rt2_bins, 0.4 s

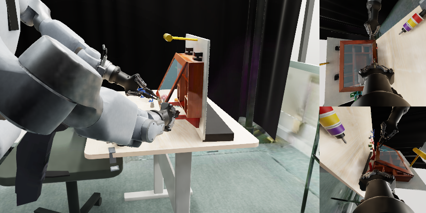R 555 160 100, 59 80 -14, 8 11 99, 0. L 495 288 118, 85 -24 -48, -48 5 -88, 7. Camera 350 -734 406, 15 94 -30, 99 -15 0

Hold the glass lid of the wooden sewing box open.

0 123 136 130 128 128 128 255 128 128 127 128 129 129 255
